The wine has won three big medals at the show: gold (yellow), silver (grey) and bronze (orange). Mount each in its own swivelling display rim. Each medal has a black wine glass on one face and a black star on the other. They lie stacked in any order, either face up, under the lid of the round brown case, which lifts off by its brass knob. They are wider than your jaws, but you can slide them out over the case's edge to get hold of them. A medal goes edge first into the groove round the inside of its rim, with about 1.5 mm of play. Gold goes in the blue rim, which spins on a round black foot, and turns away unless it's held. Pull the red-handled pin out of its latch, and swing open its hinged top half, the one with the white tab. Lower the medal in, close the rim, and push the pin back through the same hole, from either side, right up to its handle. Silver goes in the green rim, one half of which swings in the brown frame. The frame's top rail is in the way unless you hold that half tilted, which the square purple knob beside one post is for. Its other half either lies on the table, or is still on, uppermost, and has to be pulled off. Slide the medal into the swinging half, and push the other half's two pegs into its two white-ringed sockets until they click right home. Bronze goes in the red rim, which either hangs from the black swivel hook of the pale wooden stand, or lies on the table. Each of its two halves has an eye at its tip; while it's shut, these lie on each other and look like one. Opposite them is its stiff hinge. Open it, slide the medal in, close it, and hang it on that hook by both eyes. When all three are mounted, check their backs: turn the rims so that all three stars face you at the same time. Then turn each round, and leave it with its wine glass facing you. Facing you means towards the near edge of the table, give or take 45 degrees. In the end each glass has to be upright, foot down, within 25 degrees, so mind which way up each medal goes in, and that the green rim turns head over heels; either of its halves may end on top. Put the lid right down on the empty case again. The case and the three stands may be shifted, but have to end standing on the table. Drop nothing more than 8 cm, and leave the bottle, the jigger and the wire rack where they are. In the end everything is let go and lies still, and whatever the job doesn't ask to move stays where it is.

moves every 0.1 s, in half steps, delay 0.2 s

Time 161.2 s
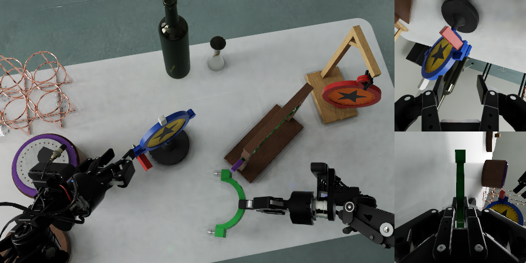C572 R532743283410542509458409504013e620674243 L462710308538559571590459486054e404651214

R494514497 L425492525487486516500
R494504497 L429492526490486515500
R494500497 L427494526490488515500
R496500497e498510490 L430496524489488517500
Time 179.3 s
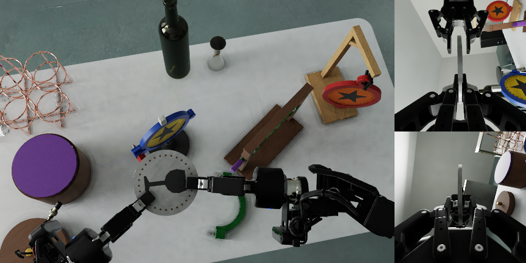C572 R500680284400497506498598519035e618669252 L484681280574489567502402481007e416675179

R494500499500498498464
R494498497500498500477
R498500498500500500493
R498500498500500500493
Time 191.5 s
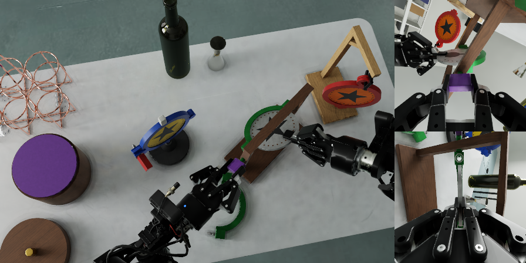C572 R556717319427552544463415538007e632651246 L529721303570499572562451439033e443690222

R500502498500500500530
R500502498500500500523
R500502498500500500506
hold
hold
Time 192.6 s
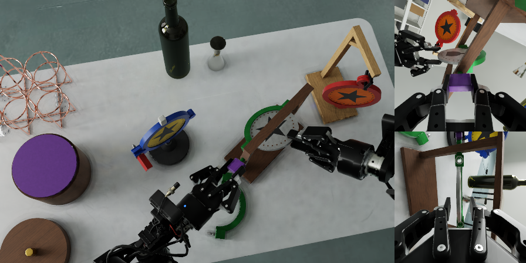C572 R559714316426551544463415537035e634648243 L529721303570499572562451439033e443690222

R476504446516480498500 Le504506486
R470510455512482500500 Le504508486
R473508464510486501500 L500502498483500481490
R475506466510488501500 L500502498470500469490
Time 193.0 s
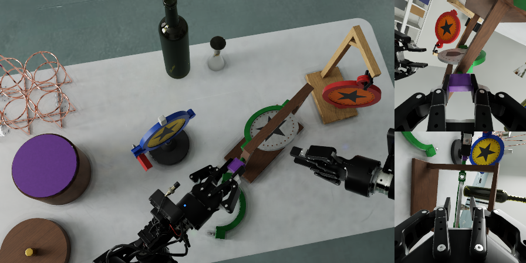C572 R558713305422548540458412523035e637644239 L528721303570499572563452438033e443691221

R476506468508488501500 L500502498472500472490
R483504475506490501500 L500502498477500476490
R488502484504494501500 L500502498484500483490
R490502484504496501500 L500502498482500483490
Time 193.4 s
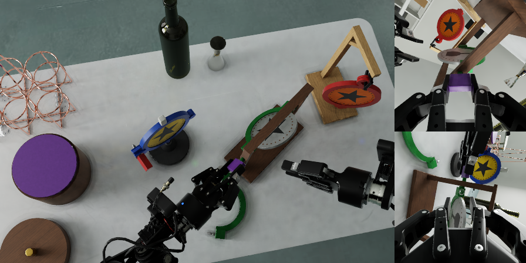C572 R554714299418545536457411513035e637646238 L528721303570499572552432449033e444692219

R490502486504496501500 L500502498479500479490
R492502485504496501500 L500502498479500479490
R492500487504494501500 L500502498481500479490e498498502
R492502487502494500500 L500502498481500479490e497498504
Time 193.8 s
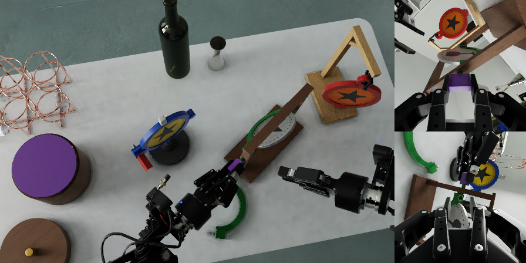C572 R552714296417544534457410509035e637646238 L528721303570499572542419459033e444692217

R494500489502496502500 L500502498482502483490
R495500493 L500500498465502464490
L500500498445500445490
L500502498465498464490
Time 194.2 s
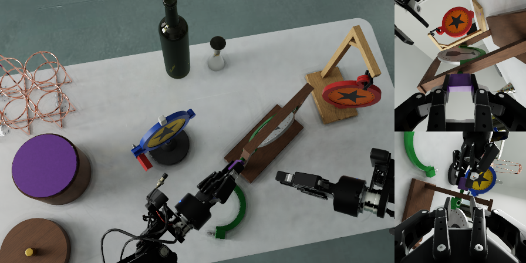C572 R550714294415542532457410506035e637647238 L528721303570499572526407473033e445692218

L500502498491500491490
hold
hold
hold
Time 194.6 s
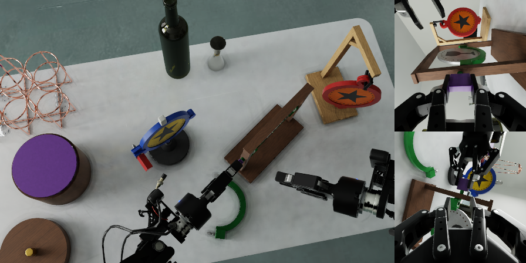C572 R550714294415542532457410506035e637647238 L528722303569500572508401492033e445693216

hold
L498502500500500500514
L498502500500500500513
L498500500500500500511
L500494498
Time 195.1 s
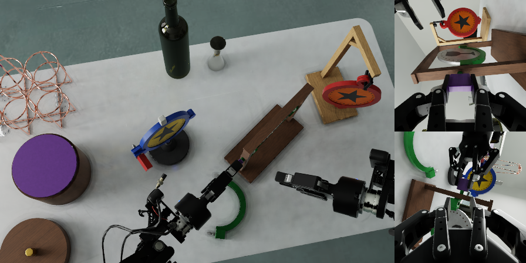C572 R550714294415542532457410506035e637647238 L528722303569500572508401493038e445693216

L500494500
hold
hold
L481498481
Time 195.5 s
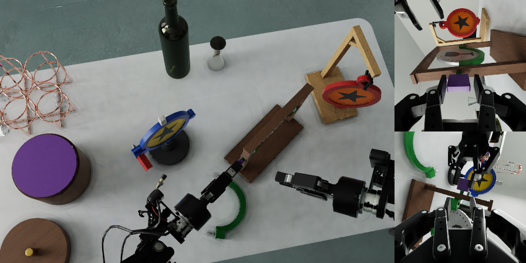C572 R550714294415542532457410506035e637647238 L528722303570500572508401493045e445693215

L463500460
L446496454495506495500
L442488453489512490500
L454488469491510495500
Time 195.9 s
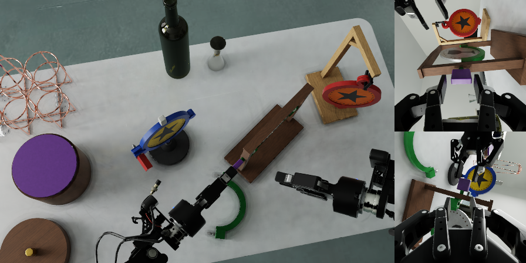C572 R550714294415542532457410506035e637647238 L524721298570499571506400493045e441693212

L457484475487514492500
L457472473480522483500
L453470477478522483500
L459472480476522484500
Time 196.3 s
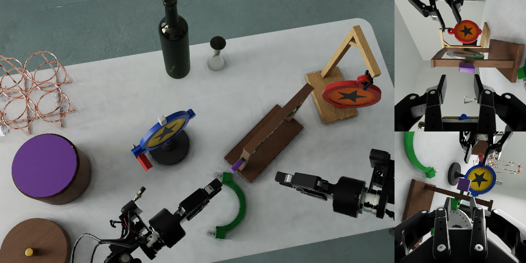C572 R550714294415542532457410506035e637647238 L516717291578499563497400503045e430689208

L466476481474520486500
L470476483472518486500e472476500
L476480482470516487500e475476502
L478482485467514489500
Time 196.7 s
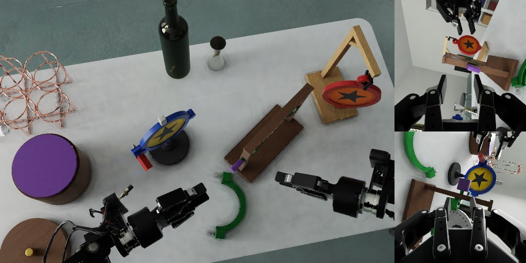C572 R550714294415542532457410506035e637647238 L509712286586499550485404524045e422682209

L484486483467514491500
L488488486467512491500
L492492485465510493500
L494494485464510495500
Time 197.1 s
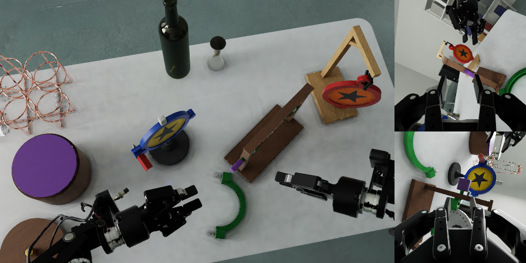C572 R550714294415542532457410506035e637647238 L505709283591502542480415548045e417677210

L498496486464508497500
L500496488464504497500
L504500488462502498500
L506506489462500500500
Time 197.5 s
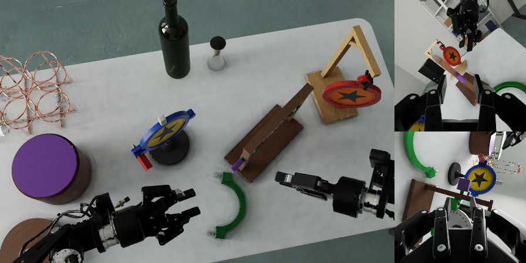C572 R550714294415542532457410506035e637647238 L505708280593507535478433571045e414671213

L510508489463498503500
L514510490463498503500
L518512489463494505500
L518516489463492507500
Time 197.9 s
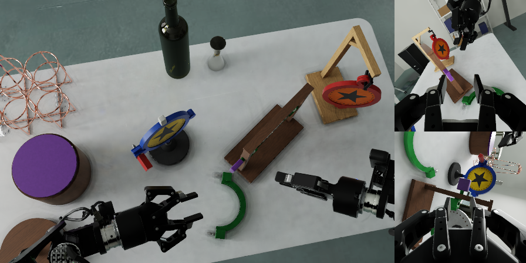C572 R550714294415542532457410506035e637647238 L507709278593517533477455586045e411667215

L522520487464490509500
L524524489466488509500
L530524488468486511500
L534528489468486513500
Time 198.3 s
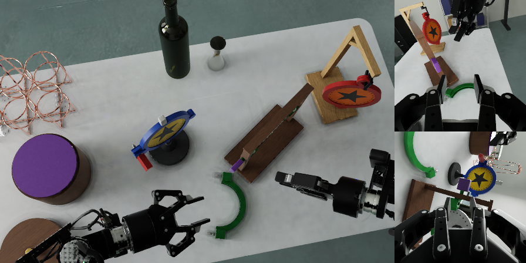C572 R550714294415542532457410506035e637647238 L510714276589531534471479593045e411666217

L538530488470484514500
L540536488473482516500
L545542484475484519500
L547544485477484521500
